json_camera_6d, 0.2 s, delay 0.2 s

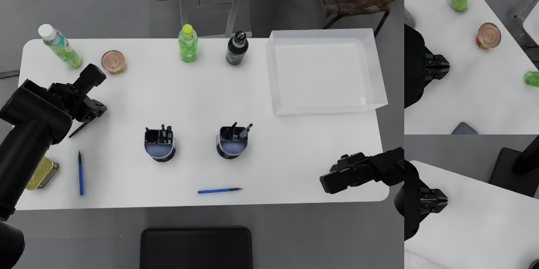R 417 117 823, -3 22 98, -36 -91 19, 8. L -326 -83 854, 21 -1 98, 69 71 -14, 11. Camera 847, 3 -22 -98
{"right": {"position": [0.417, 0.117, 0.823], "rotation": [-0.932, 0.345, -0.109, -0.360, -0.913, 0.191], "gripper": 0.008}, "left": {"position": [-0.326, -0.083, 0.854], "rotation": [0.694, -0.703, -0.156, 0.690, 0.711, -0.136], "gripper": 0.011}}

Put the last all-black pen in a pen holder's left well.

{"right": {"position": [0.372, 0.103, 0.780], "rotation": [-0.936, 0.204, -0.286, -0.243, -0.964, 0.108], "gripper": 0.000}, "left": {"position": [-0.306, -0.074, 0.807], "rotation": [0.639, -0.704, -0.310, 0.714, 0.693, -0.101], "gripper": 0.000}}
